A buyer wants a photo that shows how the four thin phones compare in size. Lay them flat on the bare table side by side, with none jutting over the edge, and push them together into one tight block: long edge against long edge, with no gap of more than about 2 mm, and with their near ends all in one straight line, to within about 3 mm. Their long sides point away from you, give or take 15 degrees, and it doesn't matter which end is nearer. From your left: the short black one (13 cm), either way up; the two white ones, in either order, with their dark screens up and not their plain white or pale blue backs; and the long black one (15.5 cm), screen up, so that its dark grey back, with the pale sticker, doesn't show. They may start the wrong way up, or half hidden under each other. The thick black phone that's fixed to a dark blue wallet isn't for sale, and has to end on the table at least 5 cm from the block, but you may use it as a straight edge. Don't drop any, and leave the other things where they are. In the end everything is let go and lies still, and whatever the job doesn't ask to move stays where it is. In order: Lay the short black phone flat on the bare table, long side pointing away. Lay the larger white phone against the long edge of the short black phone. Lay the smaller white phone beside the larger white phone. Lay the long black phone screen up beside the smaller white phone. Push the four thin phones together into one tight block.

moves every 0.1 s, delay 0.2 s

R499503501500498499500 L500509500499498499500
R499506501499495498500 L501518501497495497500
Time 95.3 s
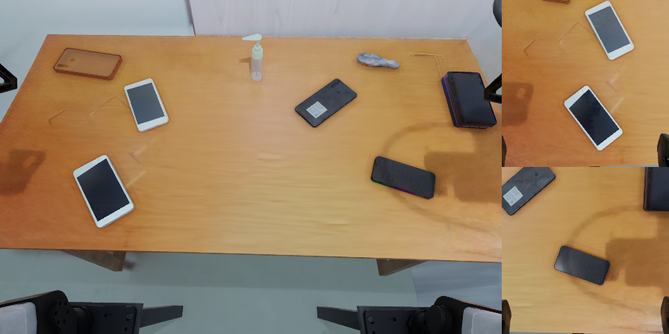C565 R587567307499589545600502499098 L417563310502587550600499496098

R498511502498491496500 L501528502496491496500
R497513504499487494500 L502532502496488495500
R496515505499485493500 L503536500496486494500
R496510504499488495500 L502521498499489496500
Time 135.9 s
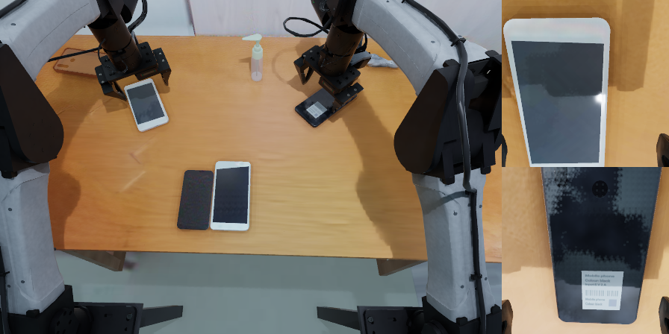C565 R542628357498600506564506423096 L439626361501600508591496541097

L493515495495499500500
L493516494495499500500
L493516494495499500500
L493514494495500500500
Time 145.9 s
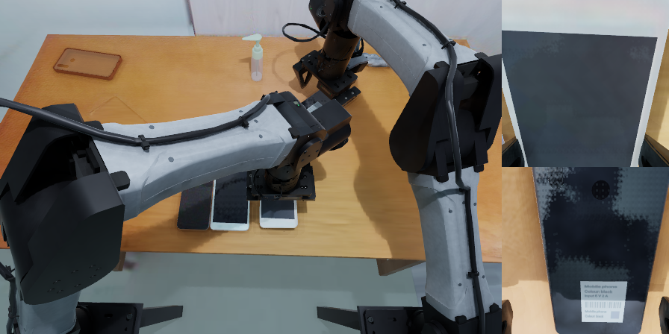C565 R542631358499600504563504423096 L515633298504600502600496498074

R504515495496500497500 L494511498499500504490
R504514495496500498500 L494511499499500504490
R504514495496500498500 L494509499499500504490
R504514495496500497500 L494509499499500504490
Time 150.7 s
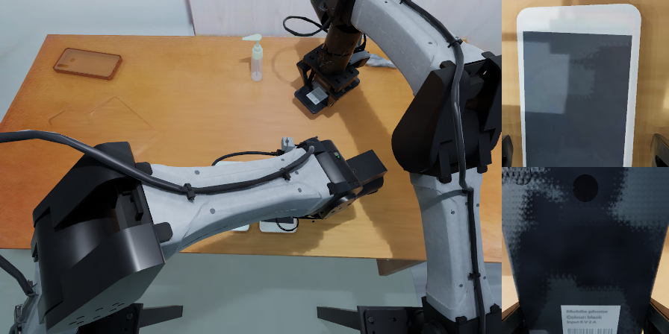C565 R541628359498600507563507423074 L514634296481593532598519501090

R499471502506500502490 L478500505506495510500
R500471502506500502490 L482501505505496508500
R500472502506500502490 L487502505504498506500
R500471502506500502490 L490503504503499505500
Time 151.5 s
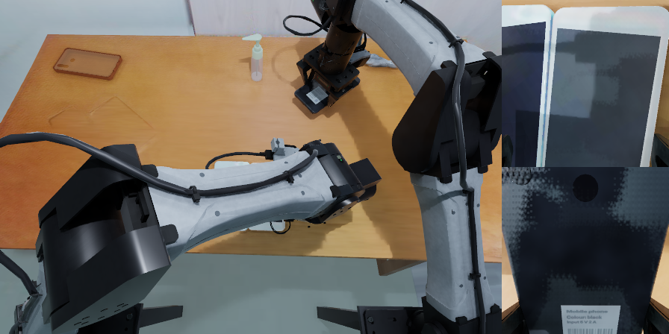C565 R541628359498600507563507423074 L508633297472590534596528507090

R500472501506500502490 L515476481489501484500
R500472502506500502490 L515477480489501484500
R500472501506500502490 L515478479488501485500
R500472501506500502490 L514480478488501486500
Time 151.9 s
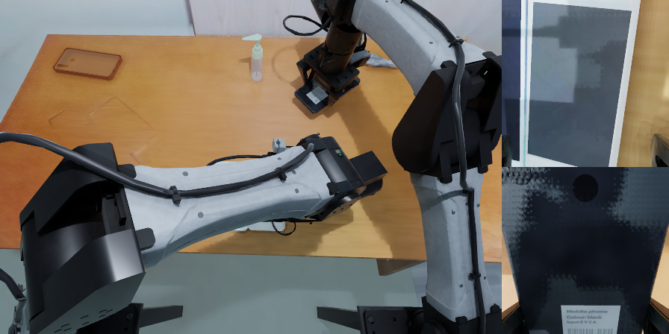C565 R541627359498600507563507423074 L513630291483596523599516506090

R499468501507500503490 L512479480486500483500
R498464501509499505490 L511476482485498480500
R497462498512498511490 L501473494488495477500
R495462495515497517490 L490474507490492476500
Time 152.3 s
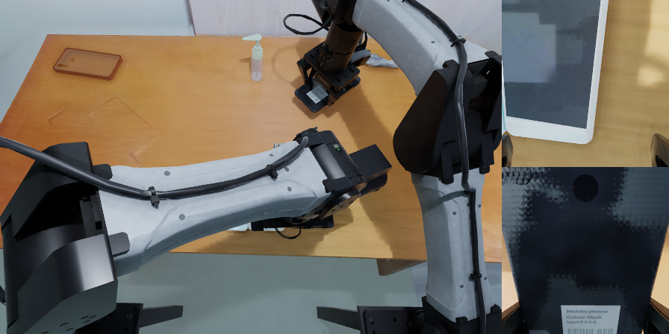C565 R541626359497600509563509423074 L518627285497600509600503505090

R495464488514495521490 L482475516492490476500
R493468484513493523490 L481476516493491476500
R493474485509494518490 L486481507495495483500
R490477483508493517490 L488483503495497484500
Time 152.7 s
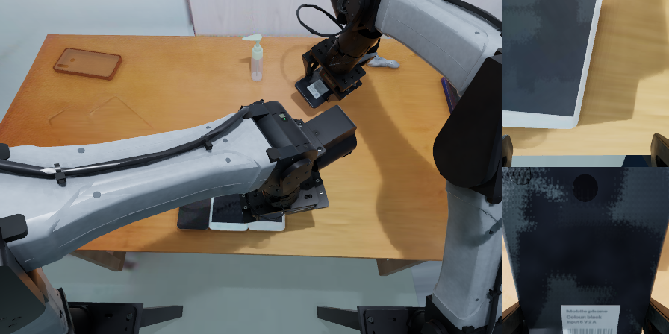C565 R541622359480595524560531427074 L515622291521598502596479519090

R488477485509492517490 L490485504497498483500
R489475485509492516490 L488485506497497484500
R491473489508493513490 L490485504498498488500
R491473490508494512490 L493486502499499489500
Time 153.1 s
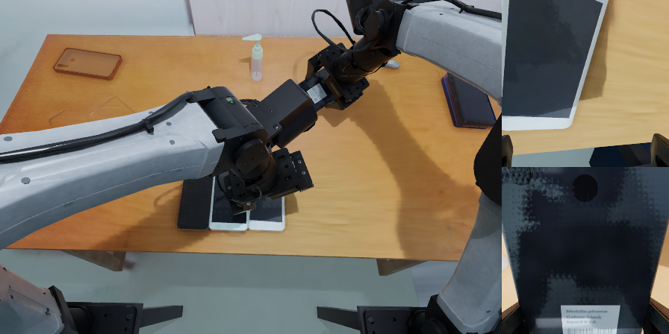C565 R539622355465590528557544431074 L512619294536593500590466526090

R491474490508494511490 L493488501499500489500
R492475488508494511490 L491488502499499489500
R493474489508494510490 L491487503500499489500
R493474490508494510490 L492487502500499489500
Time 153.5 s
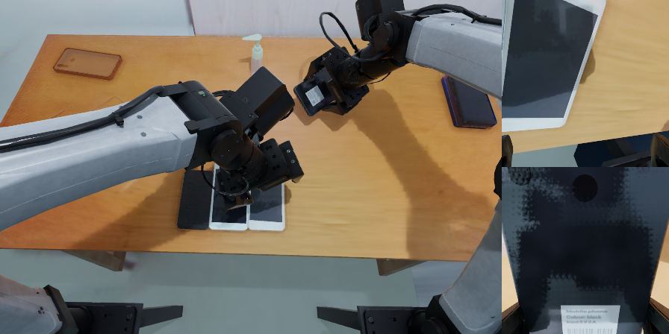C565 R537621353457585530555551434074 L511617296544590499586458529090

R493474490509494510490 L492487502500499490500
R494476492508495509490 L493489500501500492500
R495477493506495507490 L495490498501501494500
R496477496506496505490 L495492497501501496500
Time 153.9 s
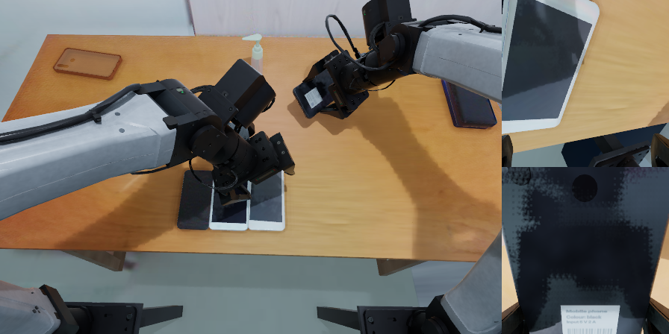C565 R536620350450581532553557437074 L509616298551586499582452532090

R497477497506496504490 L495492497502501496500
R497478497506497503490 L495492498502501497500
R498478497506497503490 L495492498502501497500
R498478497506497503490 L495492499502501497500
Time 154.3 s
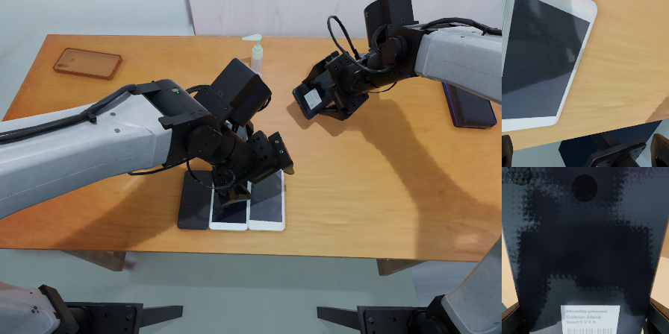C565 R536619350449580531552558438074 L510616298552585498581451532090

R498478497506497503490 L495492499502501497500
R498478497506497503490 L495492499502500497500
R498478497506497503490 L495492499502500497500
R498480498505498503490 L495492499502500497500
R498487499504498502490 L495492499502500497500
R499496499 L495492499502500497500
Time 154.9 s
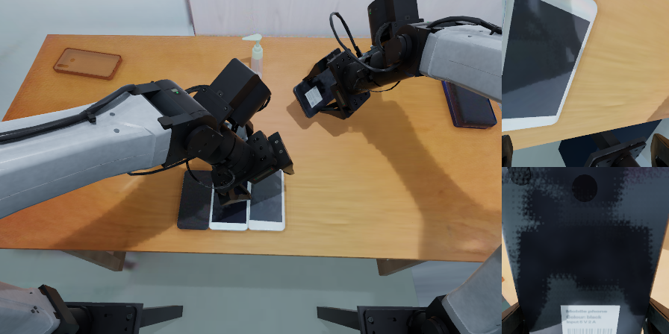C565 R535615350447578534552561441074 L510616298552585498581451532090

R500502499 L495492499502500497500
R500502499 L497493499502501498500
L499496499
hold
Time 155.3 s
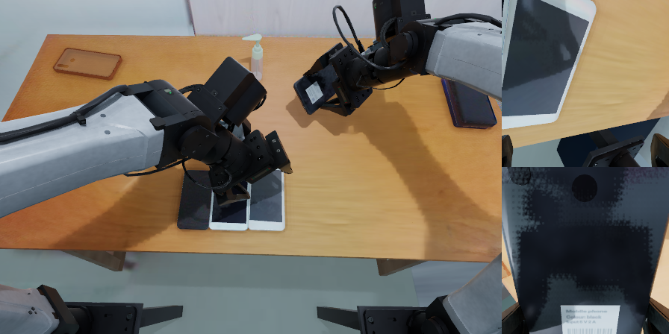C565 R535614350446577534552563442074 L509614298554584499580449532090

hold
hold
hold
hold
hold
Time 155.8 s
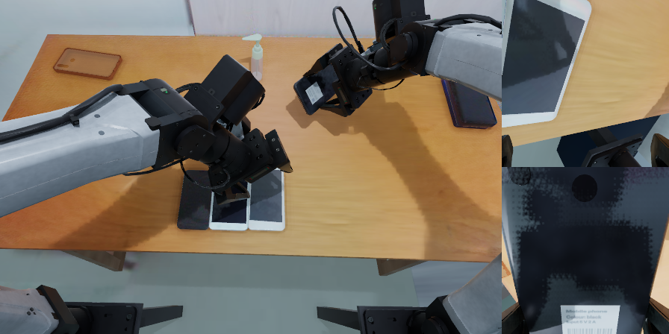C565 R535614349446577534552563442074 L509613298554584499580448531090

hold
hold
R495497491503497507490 L495496506500498492505
R490495482506494514490 L490491513499496484505
R485491472507490519490 L487487516499495478500
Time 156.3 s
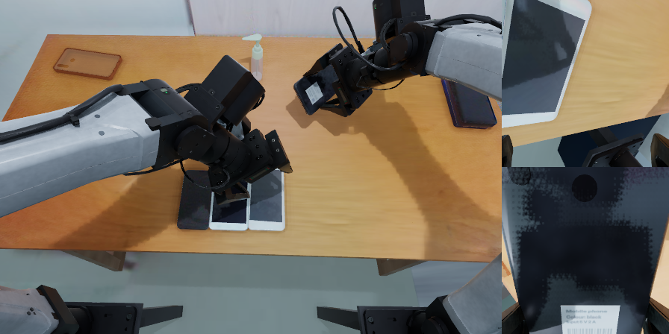C565 R535614350444575536552565444074 L508613298556583500579447531092

R481487467507488521490 L488484514498497476500
R478485463507486522490 L491485509497500475500
R477485460507485522490 L492485509497501474500
R476486457506484522490 L492486507498502474500
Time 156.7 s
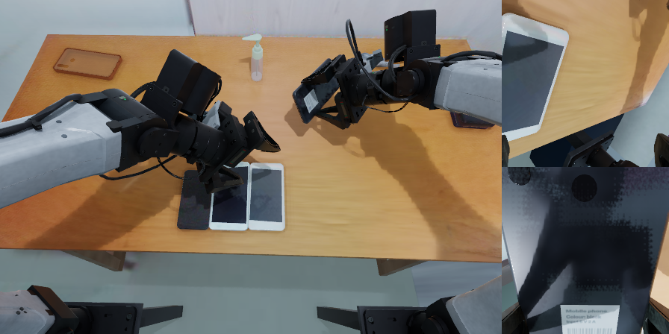C565 R531612342428558538543580458074 L503609307575566507560427533094

R475486455504484521490 L492486504498503475500
R481490465500488515490 L496490498496504483500
R480490464500487514490 L496491497497505484500
R477488462503486515490 L496491501501505482500
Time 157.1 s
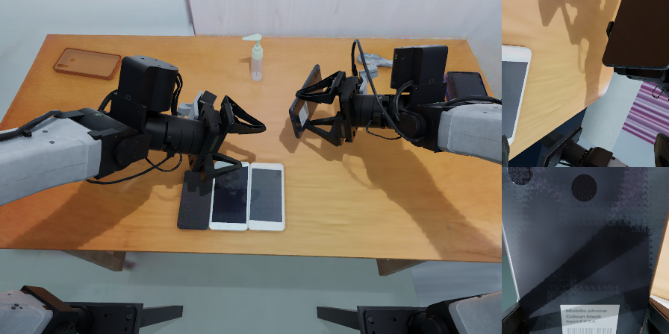C565 R526608331414538533530591473074 L500606312589544510539413530094

R478490464501487513490 L495495502499504485500
R476492459499486512490 L495503500496506488500
R476492458500485512490 L496506501498507488500
R477493459499486511490 L496507502498506488500
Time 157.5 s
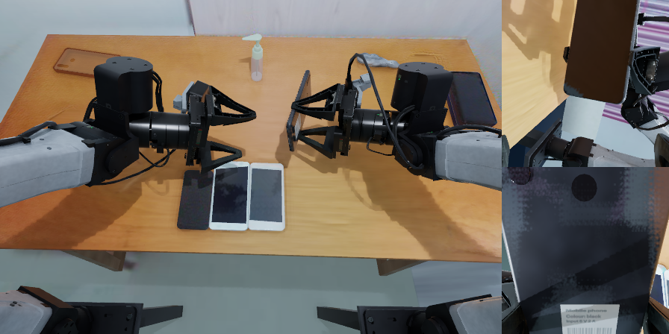C565 R521604322406523527520597485074 L499599314596525510523405519094

R478494460497486509490 L496509500497507491500
R480496464497488507490 L497511499496507493500
R482496468497490506490 L498510500497506494500
R485498474497492505490 L498510500497505495500
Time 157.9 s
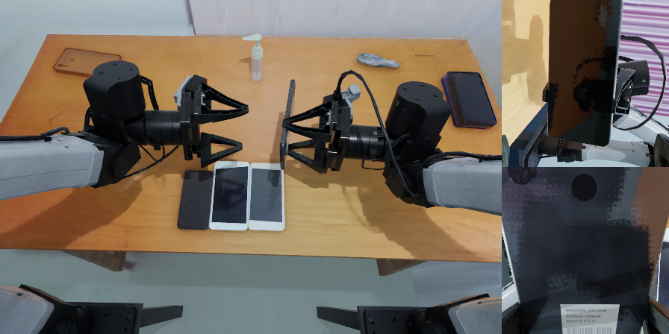C565 R515601311402511515510599495074 L497597316599511506510401509094

R487500479496493504490 L499512500495504497500
R490502485495495502490 L499512500494503498500
R491506488494496501490 L499512501495503499500
R491506489494497501490 L499512501496503499500
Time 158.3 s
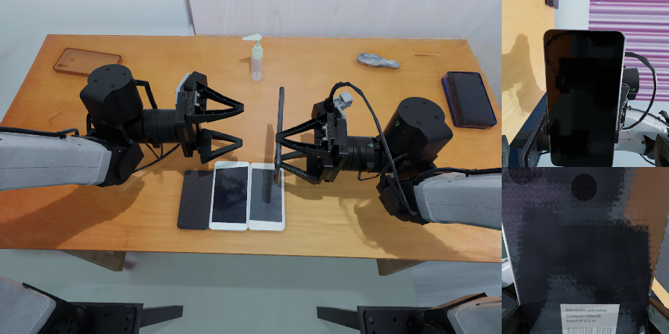C565 R511598304400504508504600500074 L497597316600504502504400504094

R491506490495496501490 L499511503498503499500
R491508490495496500490 L500510503498502499500
R491509491495497500490 L500509503498502499500
R491509491495497500490 L500509504498502499500
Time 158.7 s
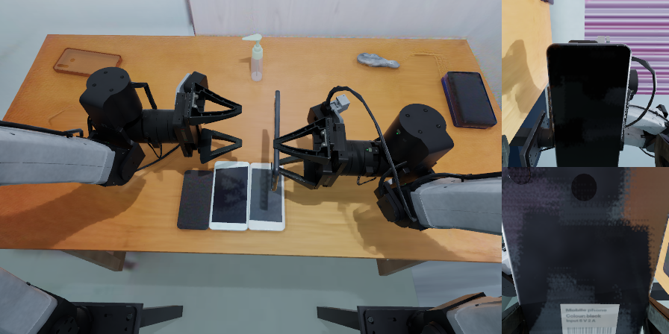C565 R510596301400502505502600501074 L496597316600502500502400501094

R492510494494498500490 L500510504497502499500
R494512497493499499490 L500510504496501500500
R494513499493499498490 L501509504495500500500
R494512500493500498490 L501508505496500501500
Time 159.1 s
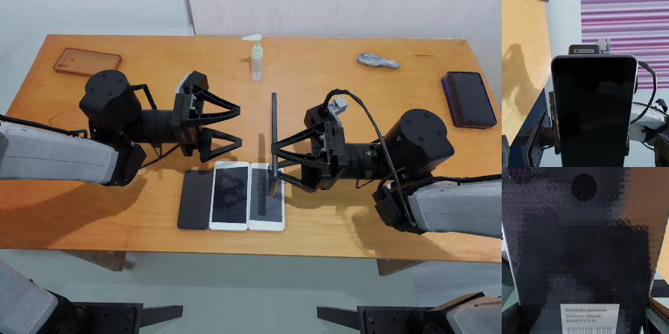C565 R509595299400500503500600503074 L496597315600500498500400499094

R494512500494500498490 L501508505496500501500
R495511500494500499490 L501509505496500501500
R495511500494500499490 L501507505497500500500
R495512501494500498490 L501507505497500500500
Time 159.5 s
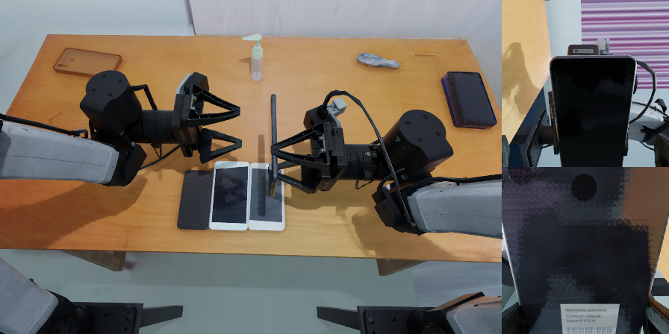C565 R509596299400500503500600502074 L496597315600500498500400500094

R495512501494500498490 L501508505496500501500
R495512501494500498490 L501509505496499501500
R495511501495500499490 L501508505496499501500
R495510501495500499490 L501507505
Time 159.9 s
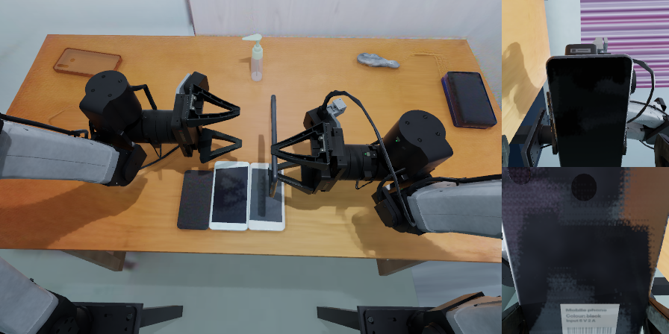C565 R509596299400500503500600501074 L496597315600500497500400500094

R495511501495500498490 L501507505
R495511500495500498490 L501507505
R495510500495500498490 L501507505
R495509500496500499490 L501507505
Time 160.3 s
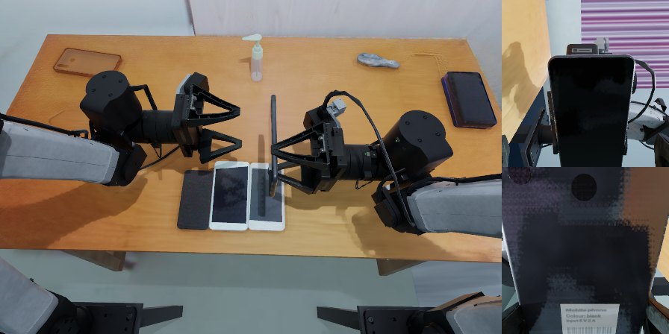C565 R509596299400500503500600500074 L496597315600500497500400500094

R495509500497500499490 L501505505
R495509500497500499490 L501501505
R495510501496500499490 L501499504
R495510500496500499490 L501498504
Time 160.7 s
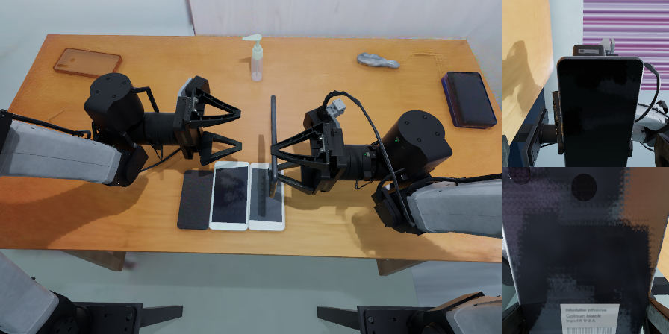C565 R509596299400500503500600500074 L496600315600501497501400503094

R495510500496500498490 L500498504
R495511501495500498490 L501497504
R495510501496500499490 L501497504
R495509500497500499490 L501497504
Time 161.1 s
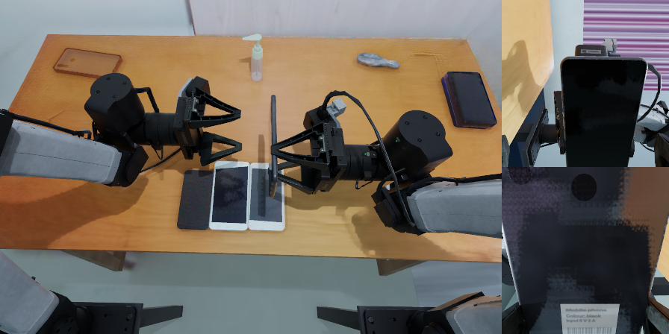C565 R509596299400500503500600500074 L496600315600501497501400503094

R495509501496500499490 L501497504
R495511501495500498490 L501497504
R495511501495500498490 L501498503
R495510501495500498490
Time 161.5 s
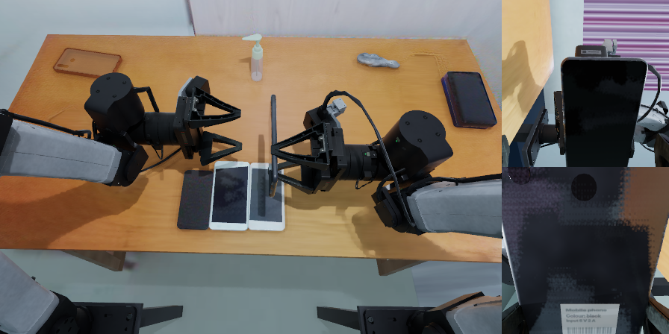C565 R509596299400500503500600501074 L496599316600501497501400503094

R495509500496500499490
R495509500497500499490
R495509500497500499490
R495509501496500499490
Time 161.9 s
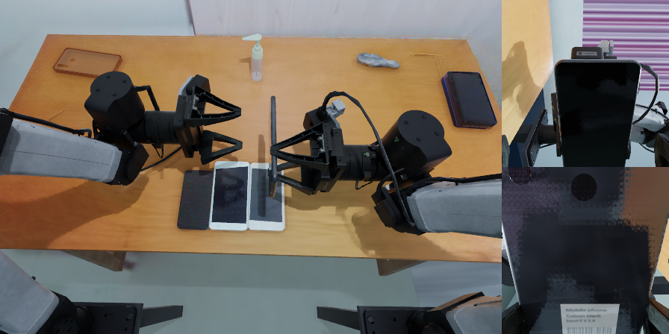C565 R509596299400500503500600500074 L496599316600501497501400503094

R495509501496500499490
R497505500497500499490 L513494495501500498500
R500500499498500499490 L526489490501500497500
R500499499 L527489489500500497500
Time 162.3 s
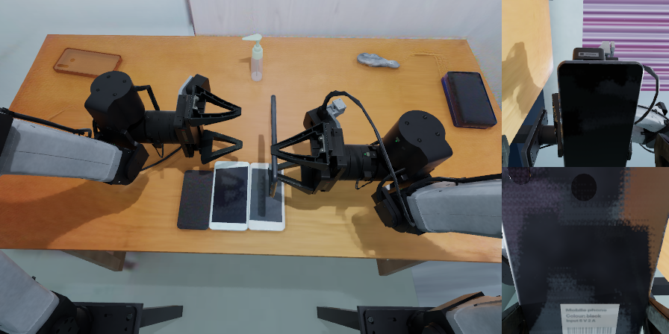C565 R509596299400500503500600501074 L497599317600500498500400502094

R499498499 L530493487
L530495488
R498503501 L527495488
R498503502 L521496490
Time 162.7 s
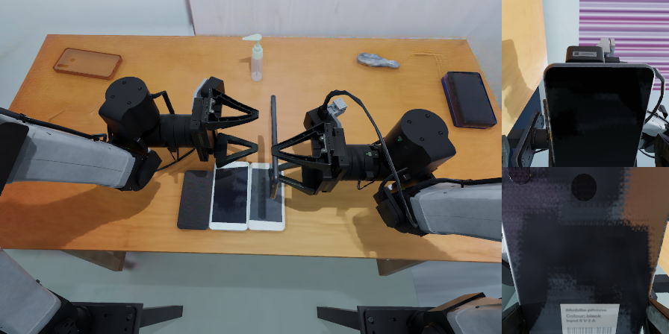C565 R509595298400500501500600501074 L506597312600499497499400503094

R499503502 L511496496
R498502502 L507496497
R498502502 L504496497502500499465
R498502502 L503496497502501499465
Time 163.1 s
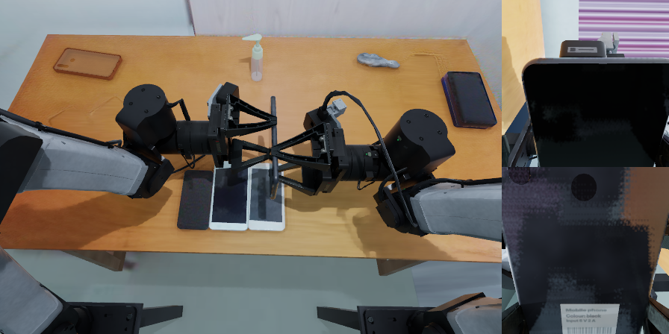C565 R509595298400501502501600500074 L510597311600499499499400503094

R498499502 L503500495500501500482
R498498502 L503501495500501500485
R498498502 L503501495500501500485
R498498502 L503501495500501500485
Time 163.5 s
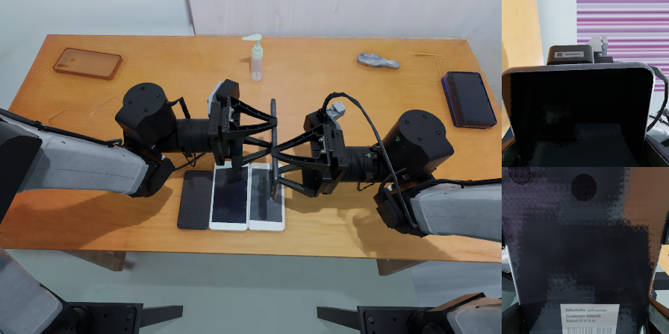C565 R509596297400501502501600497074 L511596311600498499498400502074

R498498502502501501521 L503501495
R498498502502500501521 L503501495
R499500503501501501514 L503501495
R499504503 L501499496
R498505502497501499500 L499499498
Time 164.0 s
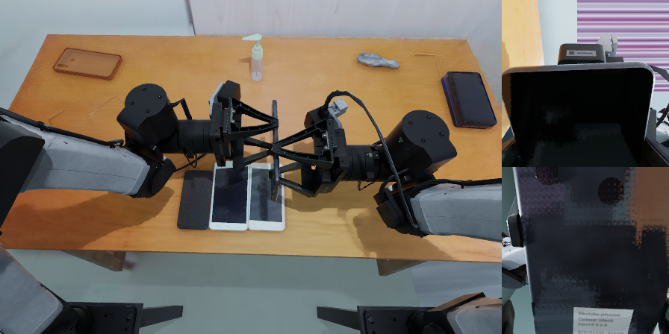C565 R509594297400500502500600502094 L511597310600498498498400502074

R498505502497501499500 L499499498
R512505503497501499500 L496499498
R525506503497501499500 L492500498
R529506504497503499500 L496502497499499502490
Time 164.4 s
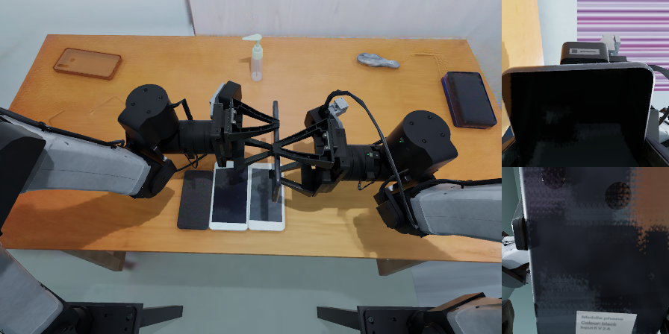C565 R510594297400500502500600503094 L511597310600498498498400502074

R525506503496504499500 L500505496498499505490
R528506507496508499500 L506507497498497509490
R535507512496512499500 L511502497502496510490
R535508514495513500500 L514491497507496508490
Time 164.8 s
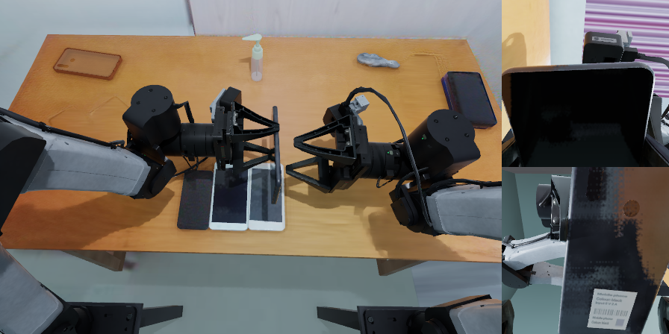C565 R519594300400500508500600503094 L512604310600507500507401514074

R535509514495513500500 L515485501510497508490
R537510515494514500500 L515484506511496509490
R539510516493515500500 L515483507511497509490
R539509516494515501500 L515483507511497510490
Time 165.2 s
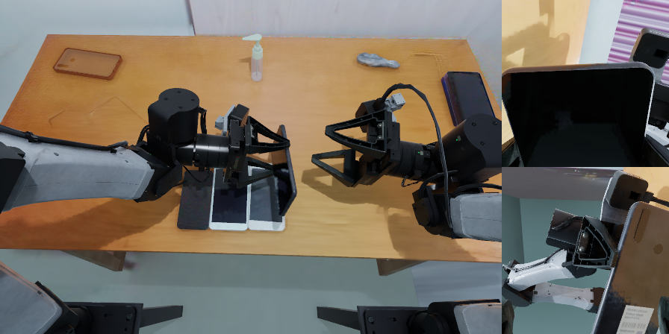C565 R532594306403499524501600504094 L516610308597525501524405520074

R539508516494515501500 L515483507511498510490
R539509516494515501500 L515482507511498510490
R539511517493515502500 L514481507511499509490
R540510517494515502500 L514482507510499510490
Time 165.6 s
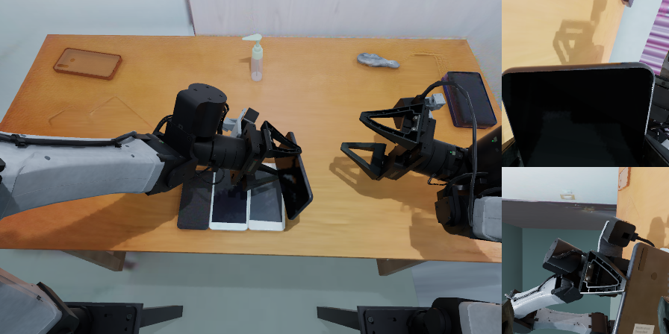C565 R546595312409500542501600504094 L520615307590543503541411522074

R540511518493516502500 L513483507509500510490
R541512520493516502500 L513484508509501510490
R541510522494517502500 L513487508508501511490
R543509525495517502500 L513493508507501512490
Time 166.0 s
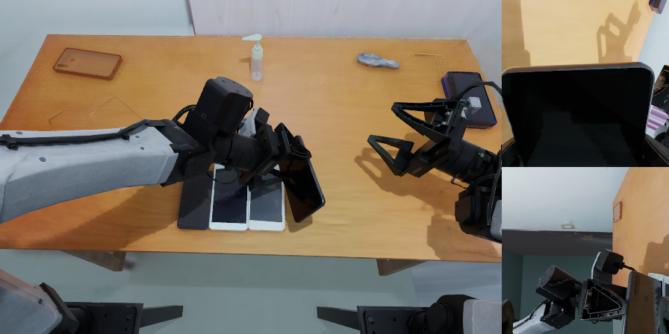C565 R558595316417500556501600502094 L523616307582557504555419521074

R545509526495518502500 L512499507506502513490
R547510527495519503500 L511501506505502514490
R543509525496518503500 L510499507505502513490
R537509522496516503500 L511498507506503514490
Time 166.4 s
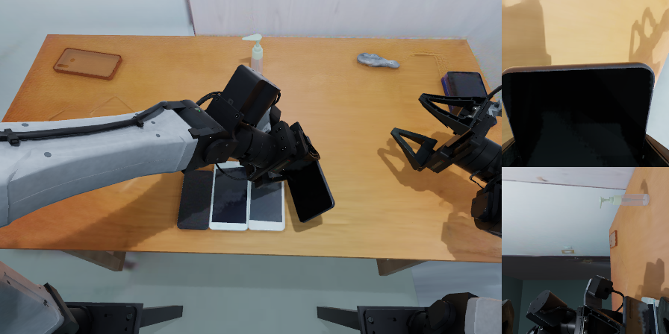C565 R571596321427501568502600501094 L525618307570572504570431519074

R532508520495514503500 L512499507506504517490
R523507515496510503500 L512501507506505519490
R516508512496507503500 L512502508506505520490
R510509509495505503500 L510503509507506520490
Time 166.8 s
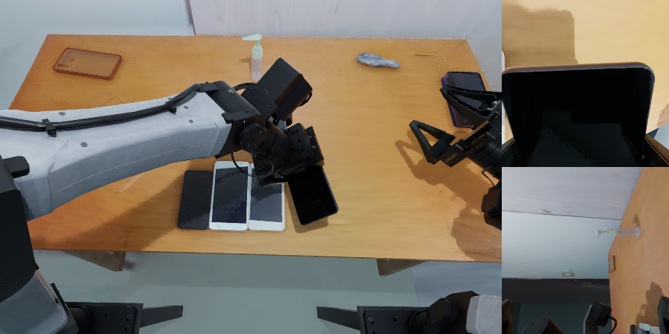C565 R579596325435501576502600501094 L527621306552585502584449516074

R509508508496505503500 L508503510507506520490
R509507508496504503500 L507504509507507520490
R509507507497504503500 L506504509506508520490
R508507507496504503500 L506506507506508519490
